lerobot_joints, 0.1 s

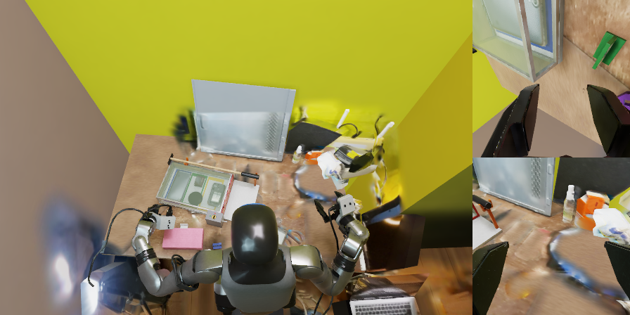R joints 4 -26 -55 -34 25 52 62, 232 -273 191, 88 37 -30, 37 -93 -4, 82. L joints 10 60 34 9 41 -36 -44, 244 373 83, 64 4 -77, -75 24 -61, 43. Camera -143 41 1156, 50 1 -87, -3 -100 -2
{"right_j1.pos": 3.8, "right_j2.pos": -26.1, "right_j3.pos": -55.4, "right_j4.pos": -33.9, "right_j5.pos": 24.7, "right_j6.pos": 51.7, "right_j7.pos": 61.5, "right_grip.pos": 100, "left_j1.pos": 9.9, "left_j2.pos": 60.3, "left_j3.pos": 34.0, "left_j4.pos": 9.3, "left_j5.pos": 41.5, "left_j6.pos": -36.2, "left_j7.pos": -43.6, "left_grip.pos": 52}

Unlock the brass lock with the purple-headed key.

{"right_j1.pos": 3.8, "right_j2.pos": -26.1, "right_j3.pos": -55.4, "right_j4.pos": -33.9, "right_j5.pos": 24.7, "right_j6.pos": 51.7, "right_j7.pos": 61.5, "right_grip.pos": 100, "left_j1.pos": 8.1, "left_j2.pos": 66.8, "left_j3.pos": 29.8, "left_j4.pos": 15.4, "left_j5.pos": 48.2, "left_j6.pos": -42.6, "left_j7.pos": -39.2, "left_grip.pos": 51}
